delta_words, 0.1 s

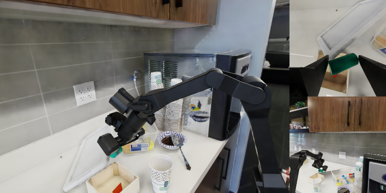R -122 363 503, -56 80 23, 55 15 82, 61. Camera 513, -1 32 95, 100 4 0

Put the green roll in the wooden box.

R right 10 down 7 near 33 tipnear 4 cw 2 tipleft 1 close 7
